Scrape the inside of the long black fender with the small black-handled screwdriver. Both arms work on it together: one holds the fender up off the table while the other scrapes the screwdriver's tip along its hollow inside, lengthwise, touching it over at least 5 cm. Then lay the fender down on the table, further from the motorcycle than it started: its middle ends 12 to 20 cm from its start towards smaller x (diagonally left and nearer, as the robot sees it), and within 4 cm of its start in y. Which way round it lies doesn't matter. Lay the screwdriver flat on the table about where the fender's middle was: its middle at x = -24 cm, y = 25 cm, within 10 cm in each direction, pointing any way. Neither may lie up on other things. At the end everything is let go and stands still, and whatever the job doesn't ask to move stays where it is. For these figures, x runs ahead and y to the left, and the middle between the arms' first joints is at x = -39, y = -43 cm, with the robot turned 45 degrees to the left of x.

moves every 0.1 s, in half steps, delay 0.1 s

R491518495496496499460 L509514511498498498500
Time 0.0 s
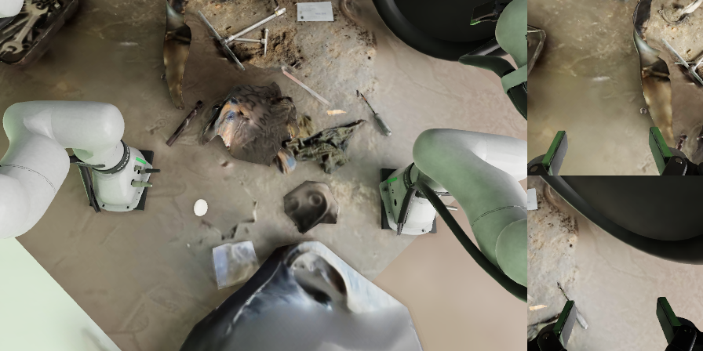C574 R647666396504589546600498494090e619620250 L383666422504589546600500491090e385618272

R480536488489494495460 L521530522498496496500
R463572476481486490463 L542558545493494491500
R448598468472482487473 L561582567490490487500
R439618461466476484484 L577600583488488483500
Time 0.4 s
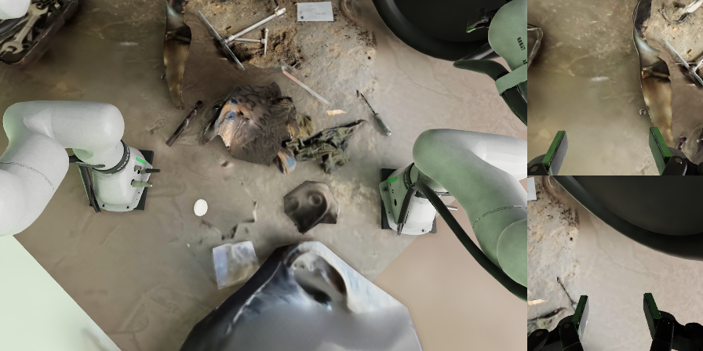C574 R644672395504591541600497497061e620619250 L385670424505589545600498492090e385615276

R436628457464474484494 L584610592486486484500
R436630455462472485500 L586614596484486484500
R438632455462472485500 L587616598484486482500
R438630457462472487500 L585614600484486482500
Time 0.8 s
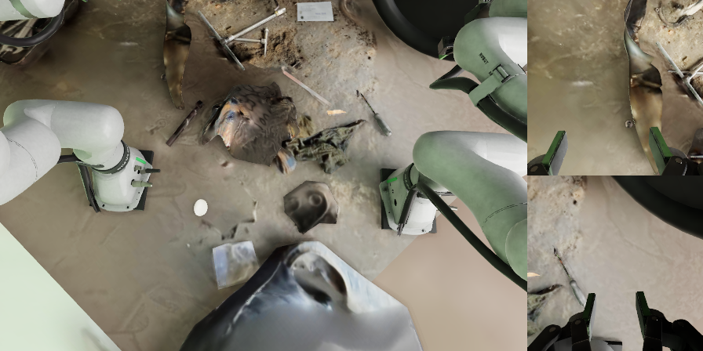C574 R633691389505597525599492510050e622616254 L396686434509591541600491498090e384603293

R439630459462470487500 L583612603486484482500
R437630463463470490500 L581614603486484484500
R433632466463472492500 L581616605486486486500
R432634468461472495500 L579618603486486486500
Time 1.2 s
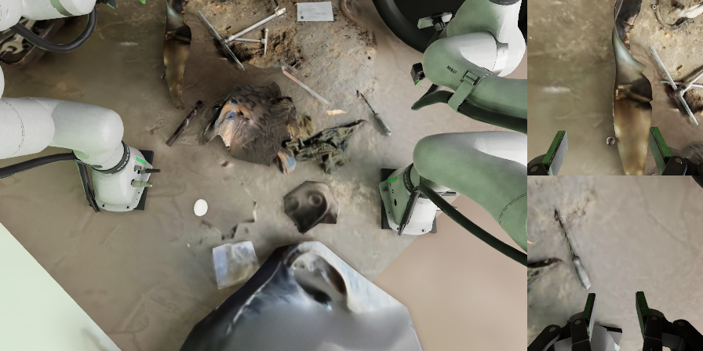C574 R624710381509599507596490526050e626607264 L407703446514592536598483505090e385594318

R428636469461474497500 L577620603488486487500
R430626472464476500500 L566616595491488489500
R435616476466480502500 L555610586493492493500
R444592485470484504500 L539590572495496495500
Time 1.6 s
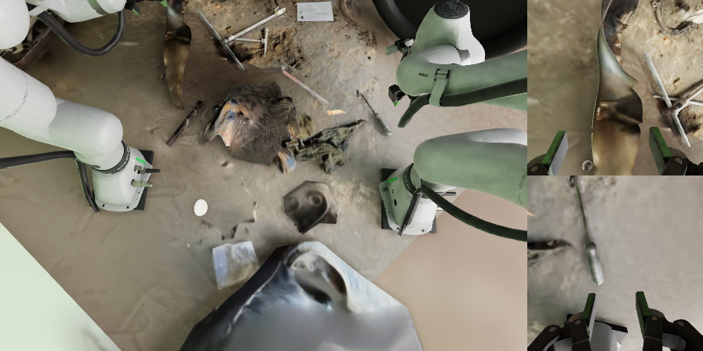C574 R616729375512599490591493541050e627597285 L417719456518593531597477512090e391593344

R451572494476486503500 L530572561
R464544504484490504500 L520542546
R475524509493494505500 L516520534
R481508510497498504500 L513504523
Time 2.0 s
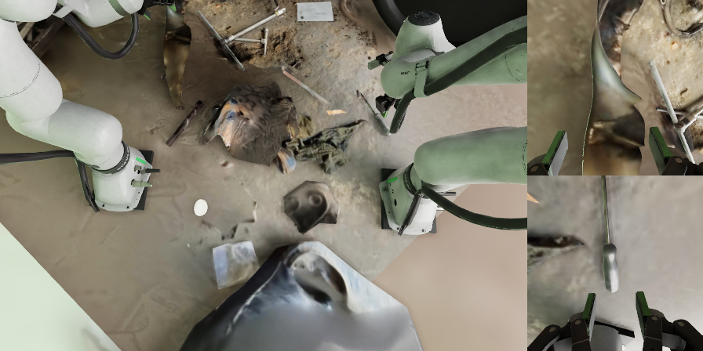C574 R611739372513597479588498547050e624592303 L420731462519594528596476514090e396597358

R485500510 L512496517
R487498510 L510494513
R489496507 L510494513
R491498507 L509496509
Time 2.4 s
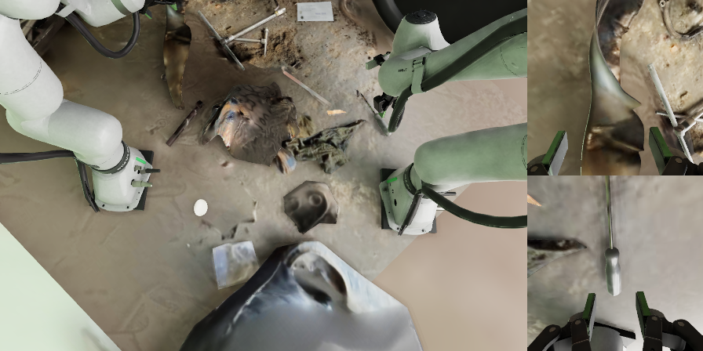C574 R610740372512597478588499547050e623592307 L421731464519594529596476514090e396597360

R495498505 L507500507
L502502504
hold
hold
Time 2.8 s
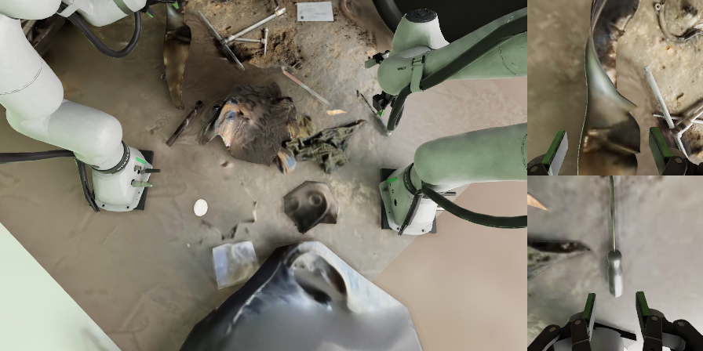C574 R608740373511597479588500547050e623592307 L422730465520593529596475514090e397597360

hold
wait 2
R503514494 L502514504
R507528489 L507528509
R511548478 L512550517
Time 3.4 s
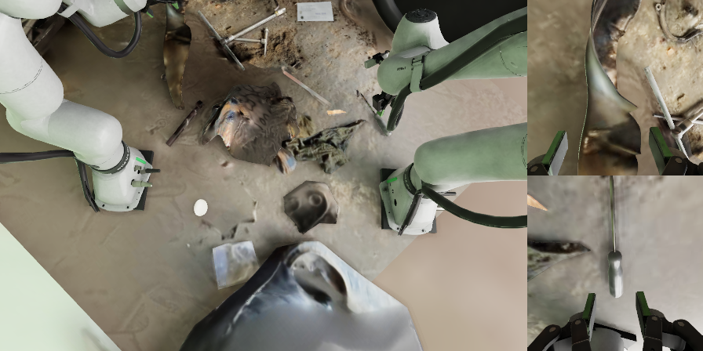C574 R608740373511597479588500547050e623592308 L422731465520593530596475514090e397598361

R518562470 L517568522
R520566467 L515574526
R523558471 L511570527
R521548477 L509560527
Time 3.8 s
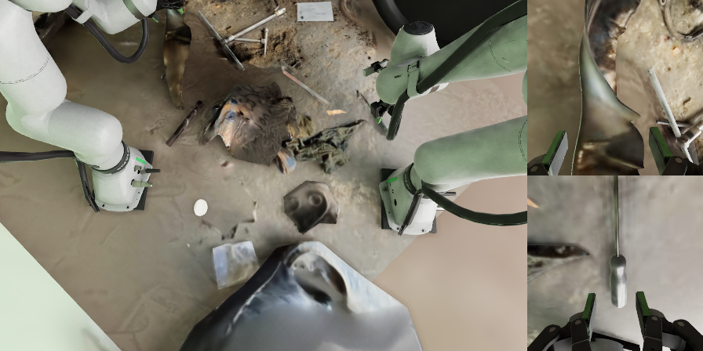C574 R609748370510597479588501547050e622592314 L425739467520593530596475514090e400601368

R518532486 L505538522
R519526490 L504528520
R517520490 L504522516
R517518490 L504520514
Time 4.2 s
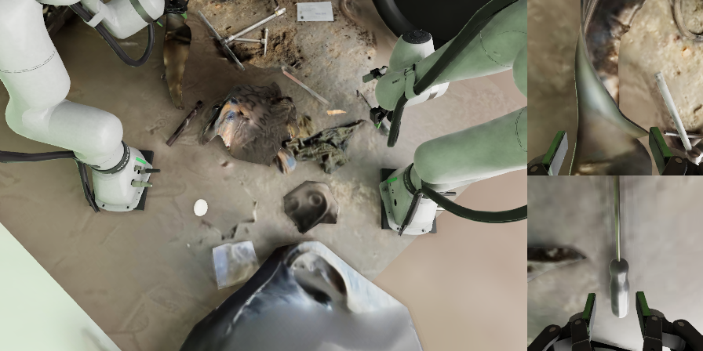C574 R610753368509597478588502547050e621593321 L426746469519594529596476514090e401606375

R517518490 L503520512
R517516490 L503518512
R515516488 L503518512
R515516488 L503518512
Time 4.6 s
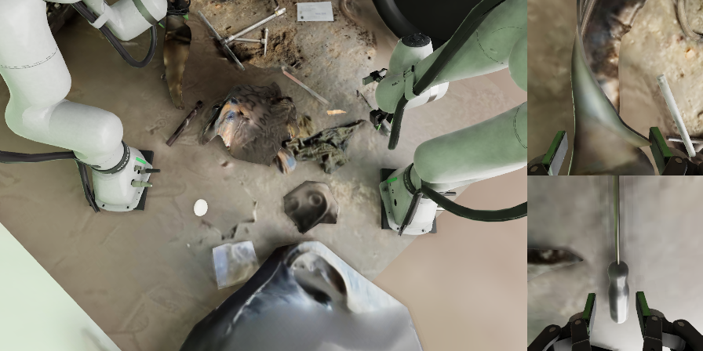C574 R611756368510597478588502548050e620593324 L426749470519594529596476514090e402608378

R513514490 L501514510
R513508490 L499508508
R513504492 L499502508
R511502493 L499498506
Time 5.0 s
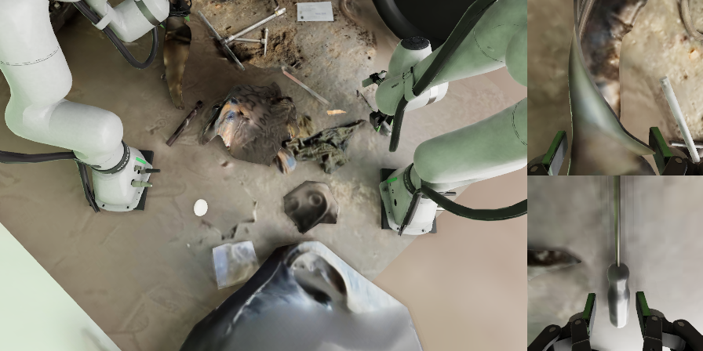C574 R611757367510597478588502548050e620594326 L427752471519594529596476514090e402609380

R511500495 L500496504
R511500495 L498498502
R509500495
R507500495
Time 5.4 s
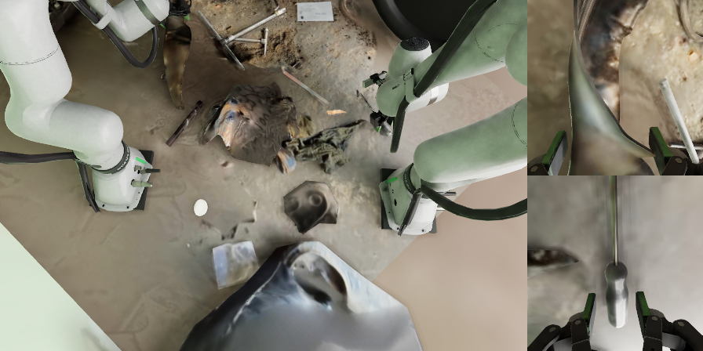C574 R611757367510597478588501548050e620594327 L427752472520594529596475514090e401609380

R504498498
hold
hold
hold
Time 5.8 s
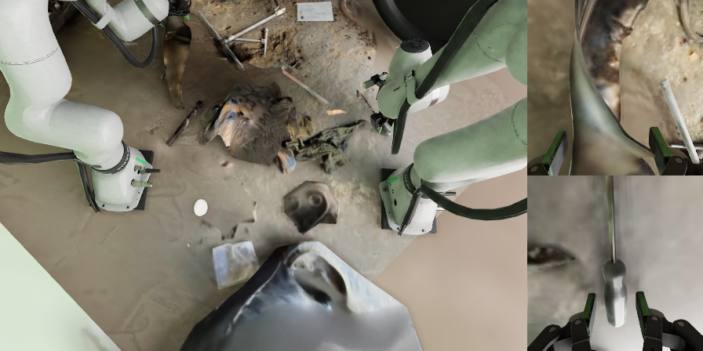C574 R612758366511597478588500547050e620594327 L427752472520593529596475514090e401609381

hold
hold
hold
hold
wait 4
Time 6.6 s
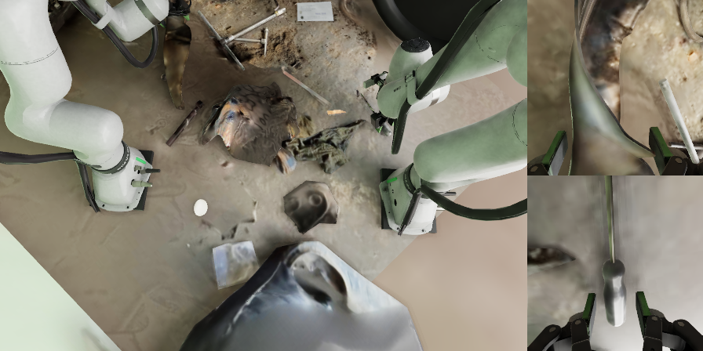C574 R612757366511597479588500547050e620594326 L427752472520593529596475514090e401609381

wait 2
R500500500500500500460 L500500500500500500460
R500500500500500500460 L500500500500500500460
R500500500500500500460 L500500500500500500460
R500500500500500500464 L500500500500500500460
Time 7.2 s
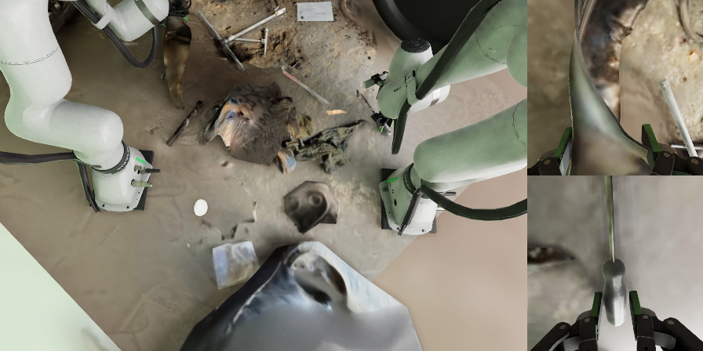C574 R612757366511597479588500547035e620594326 L427751472520593529596475514077e401609381

R500500500500500500475 L500500500500500500460
R500500500500500500478 L500500500500500500460
R500500500500500500478 L500500500500500500460
R500500500500500500478
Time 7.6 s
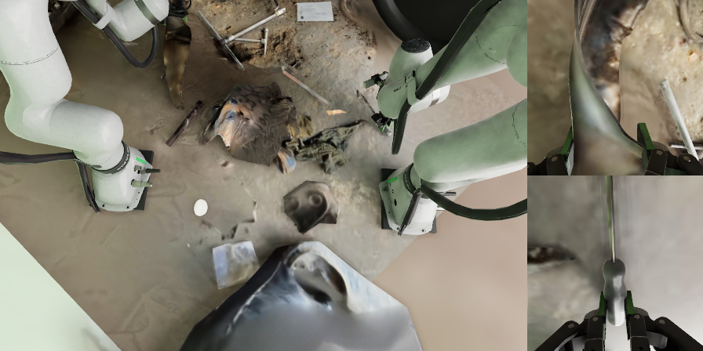C574 R612757366511597479588500547022e620594326 L427751472520593529596475514068e401609381

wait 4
R492482503 L500480500
R485466508 L500462500
R475442513 L500430500
R464426519 L502400498
R449402526 L506372487
R437386530 L507356477
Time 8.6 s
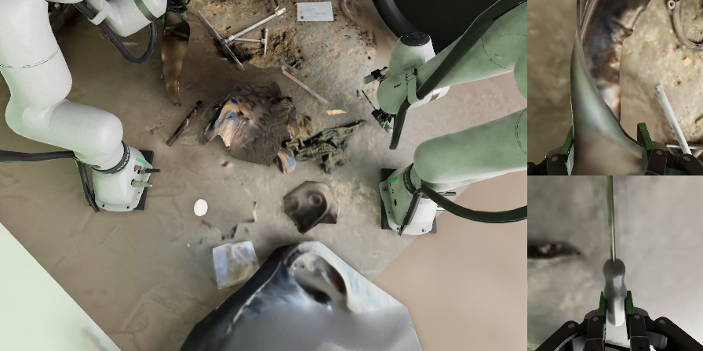C574 R611751368513597479588498547022e621593317 L426746474519593530596476513068e402607377

R418376534501496506490 L511356458
R402372538501496506490 L513360442
R380386541501494508490 L524388412496500497490
R364400543499492508490 L533410389494502499490
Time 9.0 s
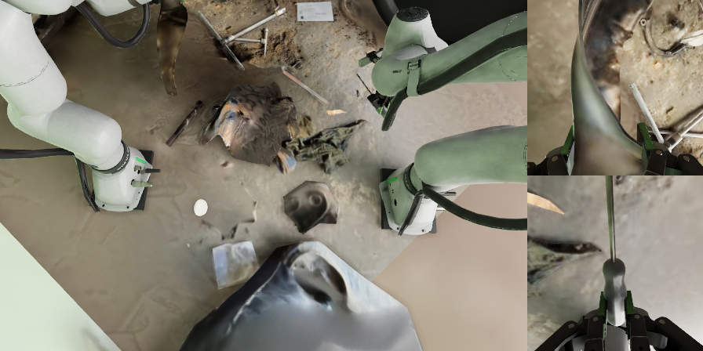C574 R602734374513597481587497549022e623592303 L429728473520593531596476512067e399599364

R350426545499492508490 L539440370494504499490
R340446546497490508490 L542458362494504499490
R332466547495490509490 L541470360496506499490
R326480547493490509490 L543474362496506500490
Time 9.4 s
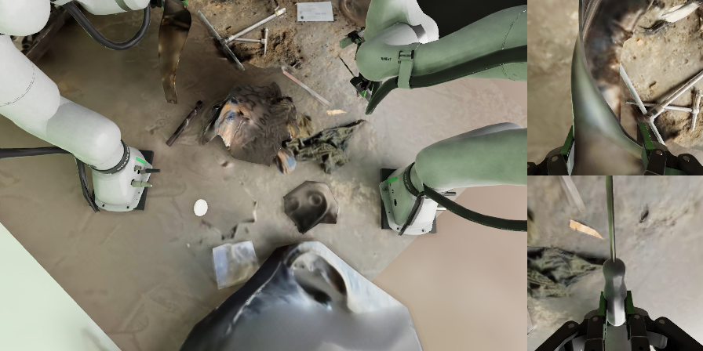C574 R586722380513598487585496553022e623593300 L435720460521593530596475509067e396595351

R323490550493490509490 L542476364
R321494550491490509490 L542474368500504500490
R321496552493488509490 L542474370502504500490
R323496556493488507490 L541474372502504500490
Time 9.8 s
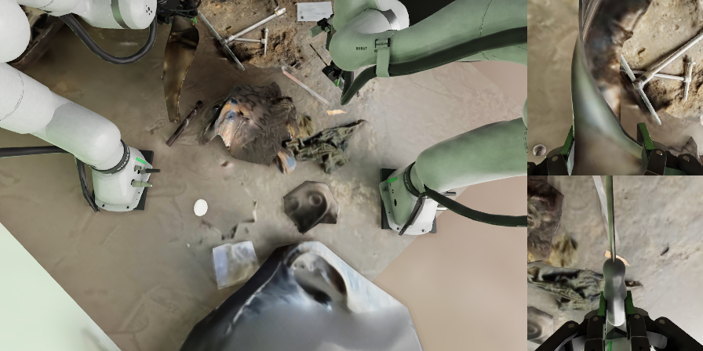C574 R561717388510599491580498559022e617593312 L444719440522594526597475505067e392592338

R326496558495488505490 L538474381502504500490
R328498559494486503490 L533476389
R328500561496486502490 L525478406504502500490
R328502561496488502490 L519480421
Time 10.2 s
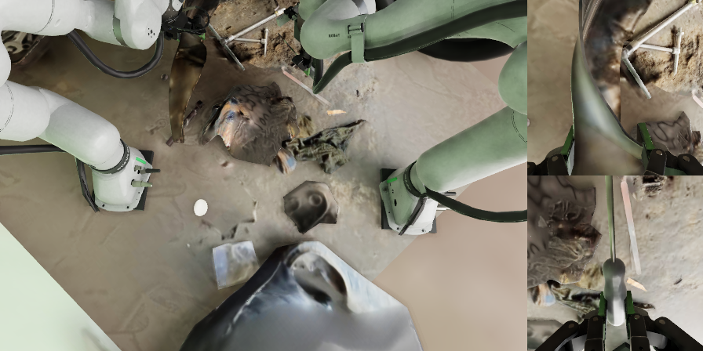C574 R539713396507600494576499565022e610595325 L451718424524594526597475501067e388592327

R331508565496490502490 L508482447
R331514567496492502490 L500484468
R334528575496494502490 L496486482
R336538578 L497488488
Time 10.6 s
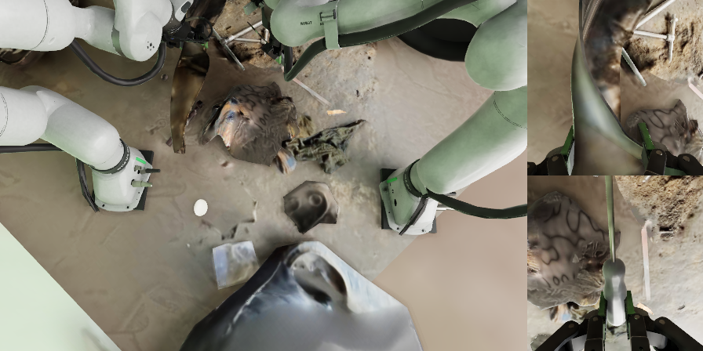C574 R517710405505600498572498570022e602601338 L453717418524593526597475500067e386593321

R352550579496502500490 L499490490
R367558579496504500490 L499492492
R388562572496506500490 L499496494
R403560564496506500490
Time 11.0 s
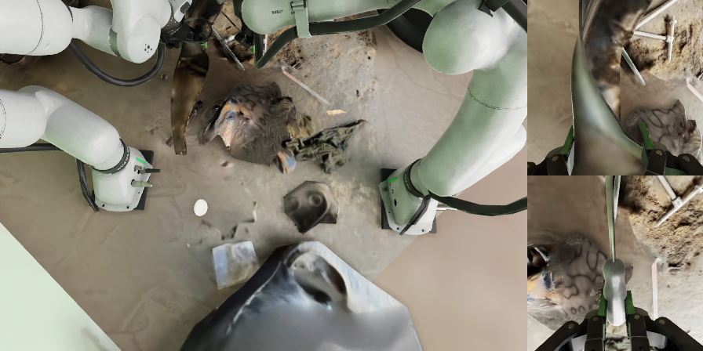C574 R498712415502600499571499570022e591611351 L453715417524593528597475501067e384593319

R418554552496504499490
R429550545496504499490
R449544528
R466540516
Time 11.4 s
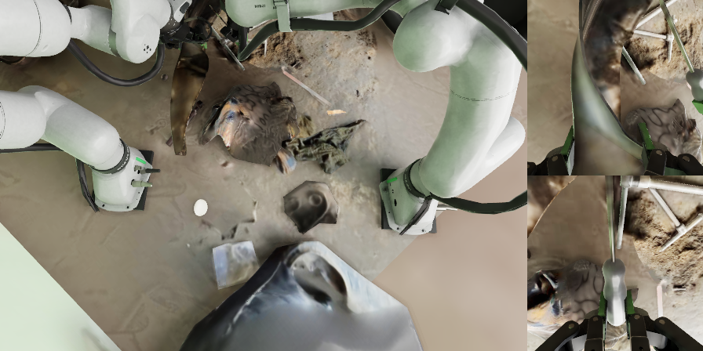C574 R488716423500600499573500569022e584621358 L453715416524593527597475501067e384593318

R479536507
R486532502
R488530497
R488528497
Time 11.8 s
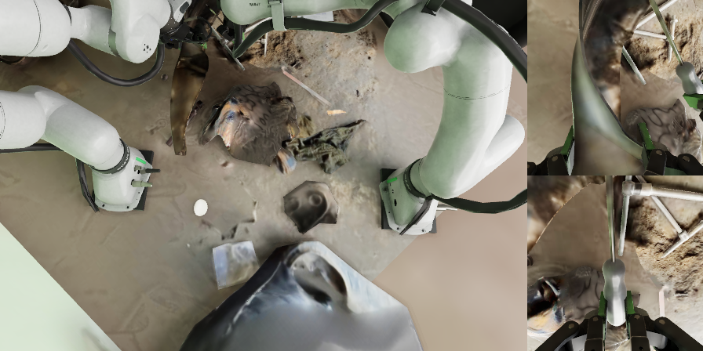C574 R486717425501600499573500568022e582624359 L453715416524593527597475501067e384593318

R490520499
R496510502
hold
R502494502
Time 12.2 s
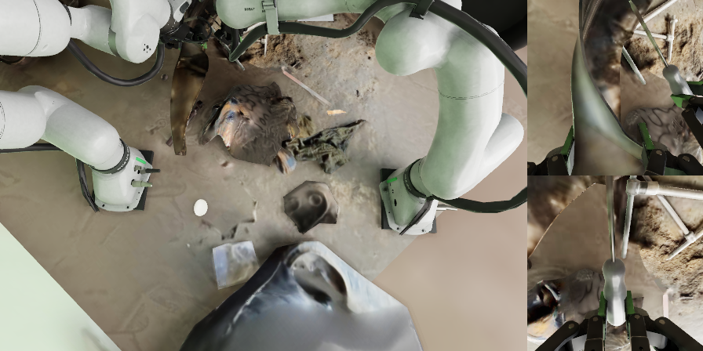C574 R484721424502600498573500568022e579627360 L453715416524593527597475501067e384593318

R504494500
R504496498
R503498496
R503498496
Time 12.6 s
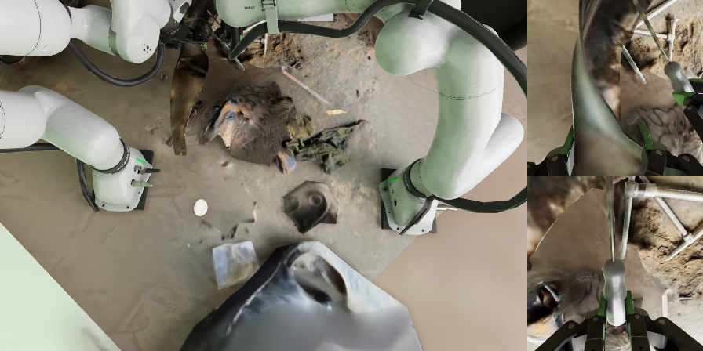C574 R484721425502600498573500568022e579628360 L453716416524593527597475501067e384593318

R503498496
R503498496
R503498496
R503498496
R503498496
R503498496
R495510509
R486524520498496502490
R480534531
R473542540496494502490
R468536534497494504490
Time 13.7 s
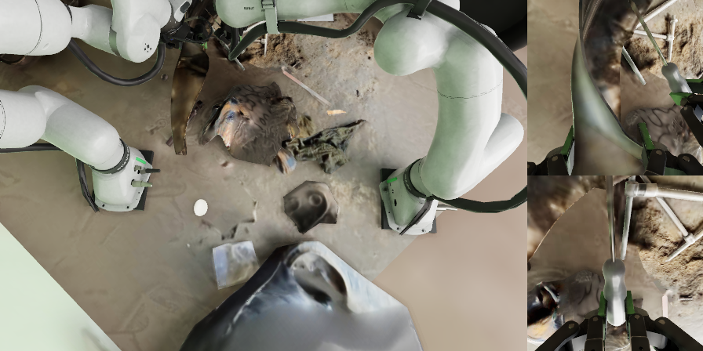C574 R484722425502600497573500568022e579629361 L453715416524593527597475501067e384593319

R467528524497492504490
R467518508493486507490
R467510492489482511490
R468506482486478514490
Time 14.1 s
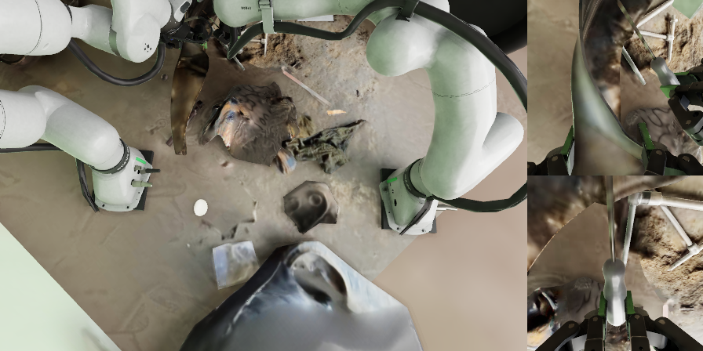C574 R482725427501600496571502571022e577633363 L453715416524593527597475501067e384593319

R471506477482476518490
R475508477480476519490
R479510476478476519490
R480510472478476519490
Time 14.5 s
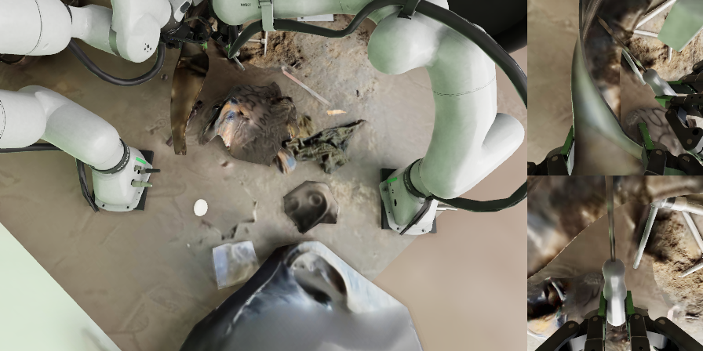C574 R479725424497599490562510578022e578633364 L453715416524593527597475501067e384593319

R482510470478476519490
R482510470478476517490
R484508472478478517490
R485508478482482514490
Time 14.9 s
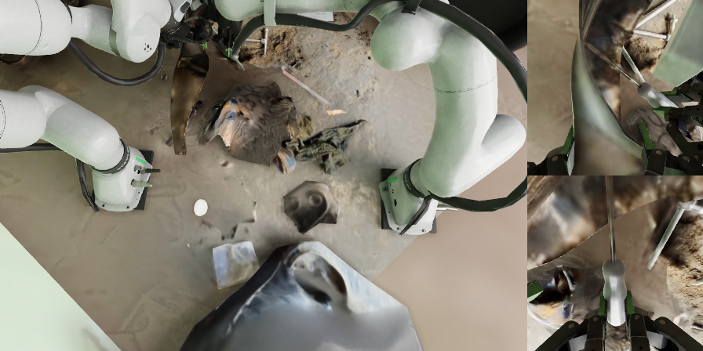C574 R478725419493598481552520583022e579634366 L453715416524593527597475501067e384593319

R486508482482484514490
R486508482482484514490
R484506486484488514490
R484506488486488514490
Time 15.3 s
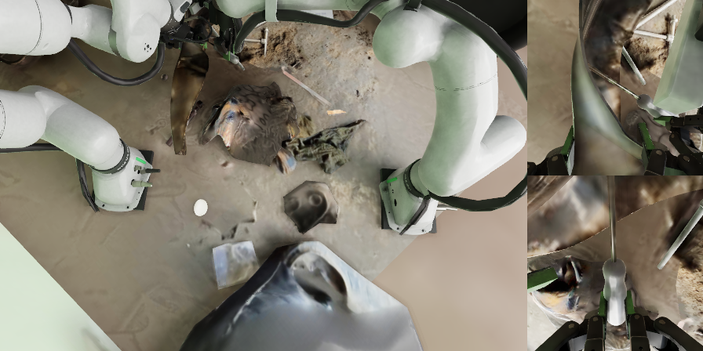C574 R478725416491596475544526586022e580635367 L453715416524593527597475501067e384593319

R484504488486488514490
R485504490487492512490
R483504494489494509490
R484506498491498509490
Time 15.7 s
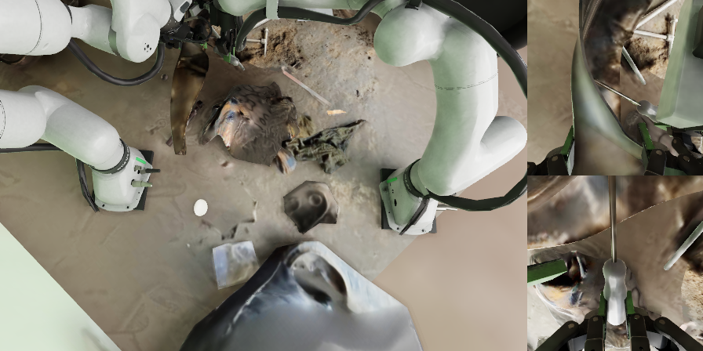C574 R478725414491595471540530587022e581635368 L453716416524593527597475501067e384593319

R484506500491498509490
R484506502491498509490
R484506502493498509490
R484504502493500507490
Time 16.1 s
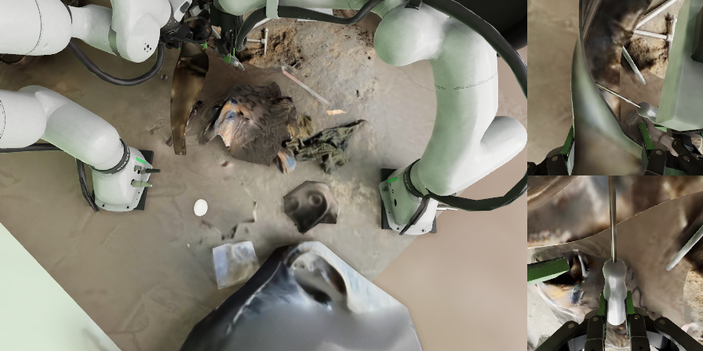C574 R478725414490595470539531587022e581635368 L453716416524593527597475501067e384593319

R484504504497500506490
R486502504
R488500503 L504498500
R490498503 L506496497
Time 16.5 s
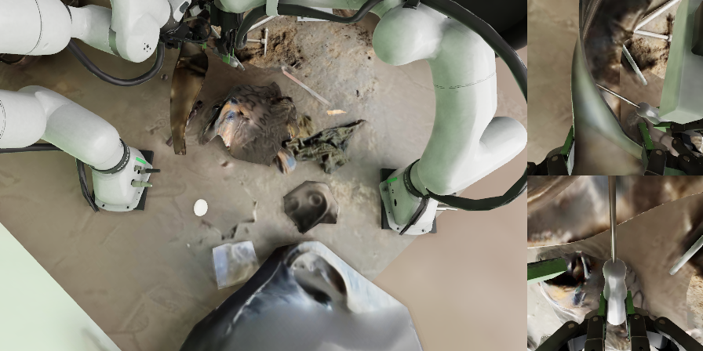C574 R477726414488594467537535586022e581637369 L452716417523593527597475502067e384593319

R492498503 L506496497
R492496503 L506496497
R492496503 L506496497
R494496503 L506496497
R494496503 L506496497
R494498501 L506498497
R494498501 L506498497
R494498501 L506498497
R494498501 L506498497
R494498501 L506498497
R494498501 L506498497
R494498501 L506498497
R494498501 L506498497
R494498501 L506498497
R494500501 L506498497
R498500500502496500490 L506498497
R502500498502490500490 L506498497
R503500496502484500490 L506498497
R507500491502480500490 L506498497
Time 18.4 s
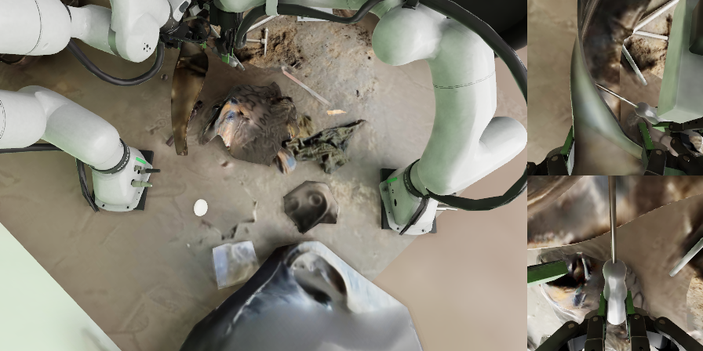C574 R477726414487594467537535586022e581637369 L452716417524593527597475502067e384593319

R509500489502478500490 L506498497
R510500487502476498490 L506500497
R508500487502482498490 L504500498
R509500489501486496490
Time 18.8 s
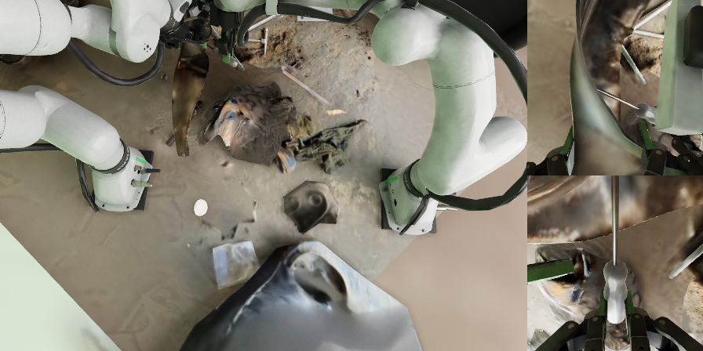C574 R477726414488593466529536589022e581638369 L453715416524593527597475501067e384593319

R507500493501490496490
R510500497501492496490
R510502499501494496490
R514504500501496494490 L496502502
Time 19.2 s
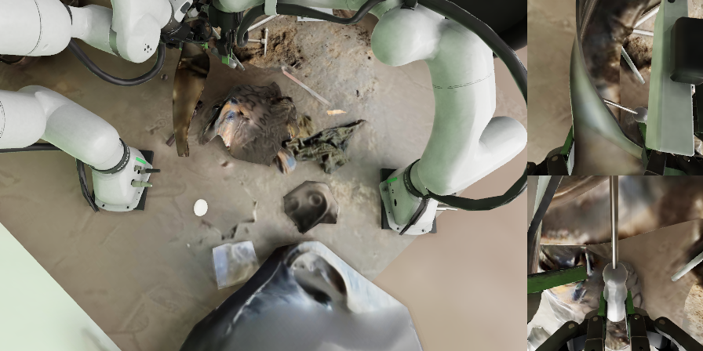C574 R476725413488593465526536589022e580638369 L453715416524593527597475500067e384593319

R512504501501496494490 L494502503
R512504499501498494490 L494502503
R510504499 L494502503
R510506497 L494502503
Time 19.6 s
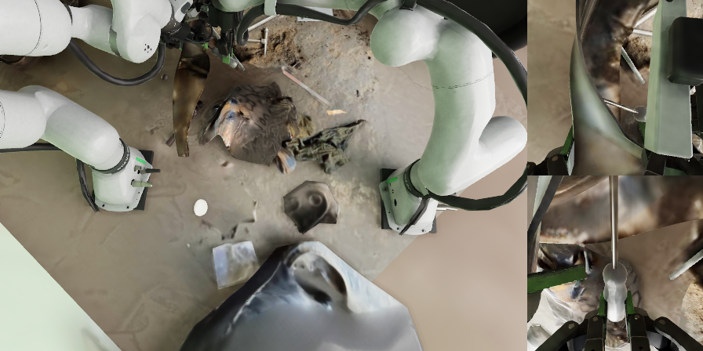C574 R477725413490594466525535590022e580638369 L453715416524593527597475500067e384593319

R510504499 L494502503
R508504501 L494502503
R508502501 L494502503
R506500503 L494502503
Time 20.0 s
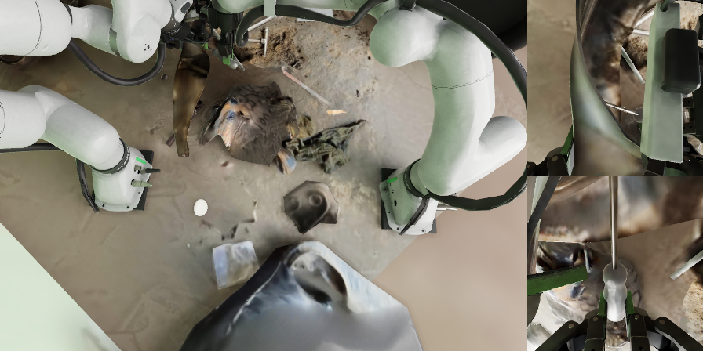C574 R477726412491594466525535590022e580638369 L453715416524593527597475500067e384593319

R506500503 L494502503
R506500503 L494502503
R506500503 L496502500
R504500501
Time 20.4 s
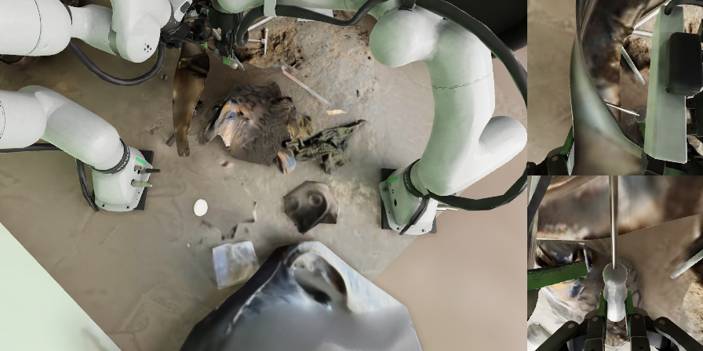C574 R477726413491594466525535590022e580638369 L453715416524593527597475501067e384593318

hold
hold
hold
hold
